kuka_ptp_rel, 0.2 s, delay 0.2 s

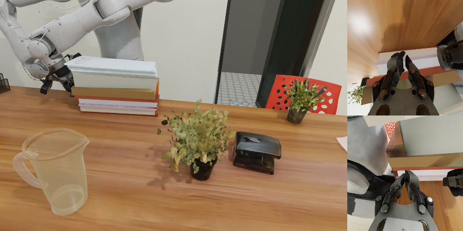R joints -22 -28 -43 -103 -68 -9 -41, 137 -86 60, -9 96 -25, 100 9 1, 0. L joints 5 -117 31 -50 -15 -4 -84, 249 -86 52, -23 33 -91, -96 -22 16, 0. Camera 1110 466 498, -86 -12 -50, -16 99 4

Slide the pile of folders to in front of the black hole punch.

R: PTP_REL {A1 -0.05, A2 -0.27, A3 0.10, A4 -0.21, A5 0.24, A6 0.15, A7 0.42}
L: PTP_REL {A1 -0.18, A2 0.18, A3 0.19, A4 -0.47, A5 -0.06, A6 0.40, A7 -0.08}
